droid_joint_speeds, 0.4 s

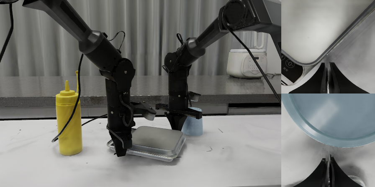R joints 25 121 -87 -2 60 72, 372 -123 23, -1 -1 -100, -70 -71 1, 0. L joints -47 106 -61 7 43 21, 247 52 22, 15 -1 -99, -95 -27 -14, 0. Camera -285 19 291, 98 -4 -21, -4 -100 0

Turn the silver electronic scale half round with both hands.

[0.07, -0.02, 0.07, -0.02, -0.04, 0.09, 1.00, -0.01, 0.08, -0.15, -0.01, 0.08, 0.03, 1.00]
